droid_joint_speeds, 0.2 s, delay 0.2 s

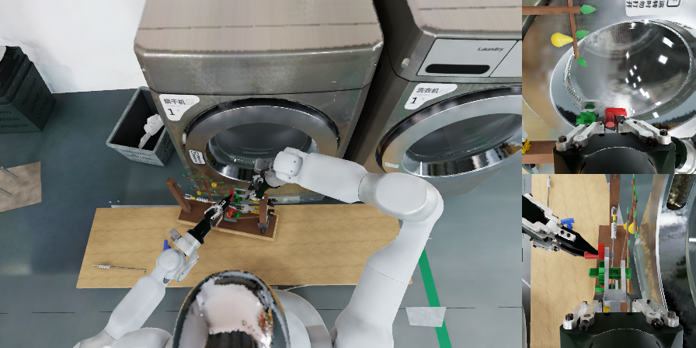R joints 59 65 -106 92 88 -25 -29, 512 17 449, 9 48 -87, 98 -18 0, 30. L joints 69 -44 -8 -115 -127 6 6, 490 80 475, 78 -63 -1, 2 1 100, 13. Camera 41 -41 1491, 47 1 -88, -3 -100 -2

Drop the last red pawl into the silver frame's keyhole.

[0.01, 0.00, 0.00, 0.02, 0.01, -0.01, 0.00, 1.00, 0.08, 0.04, -0.03, -0.05, 0.01, -0.02, 0.02, 1.00]
